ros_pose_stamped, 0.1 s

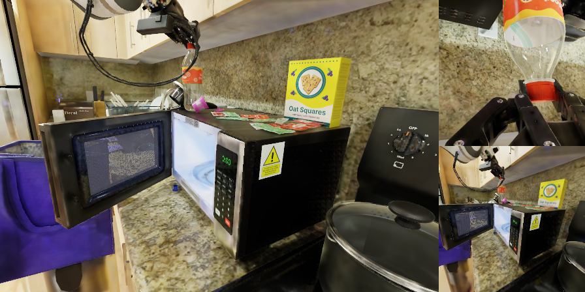R 845 148 505, 80 14 -58, -17 99 1, 31. Camera 326 -464 385, 71 64 -28, 68 -73 5
pose: {position: {x: 0.8447, y: 0.1481, z: 0.5046}, orientation: {x: -0.073, y: 0.885, z: 0.042, w: 0.457}}
gripper: {position: 0.0311}

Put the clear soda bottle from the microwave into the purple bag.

pose: {position: {x: 0.8448, y: 0.1481, z: 0.5046}, orientation: {x: -0.073, y: 0.885, z: 0.042, w: 0.457}}
gripper: {position: 0.0000}
